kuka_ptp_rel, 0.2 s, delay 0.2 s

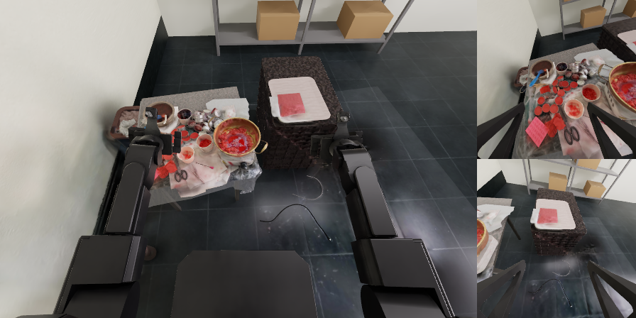R joints -5 10 0 -86 -1 1 34, 603 -280 210, 83 -9 -54, -1 -99 15, 99. L joints 6 -10 -1 86 -1 0 -35, 612 277 222, 84 10 -53, 0 -98 -18, 99. Torso joints 80. Base. Camera 219 24 730, 50 0 -87, 0 -100 0

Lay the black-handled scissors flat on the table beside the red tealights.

SET_base({forward 9.8, left -3.2, turn_left -0.28})
